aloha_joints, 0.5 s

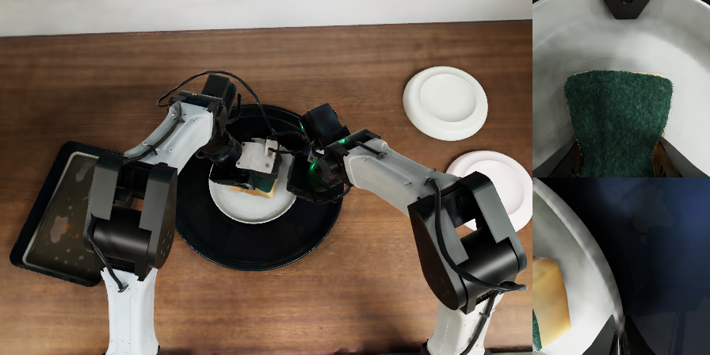R joints 25 114 70 -33 -17 42, 344 -31 23, 8 36 -93, -23 -90 -37, 5. L joints -17 127 91 -54 28 89, 375 58 29, -14 -45 -88, -97 25 2, 44. Camera 22 37 905, 37 -1 -93, -3 -100 0
[-0.301, 2.211, 1.597, -0.944, 0.480, 1.550, 0.47, 0.436, 1.989, 1.228, -0.578, -0.290, 0.742, 0.05]

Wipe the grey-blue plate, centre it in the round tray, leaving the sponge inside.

[-0.307, 2.212, 1.594, -0.940, 0.482, 1.551, 0.90, 0.445, 1.994, 1.245, -0.587, -0.286, 0.752, 0.27]
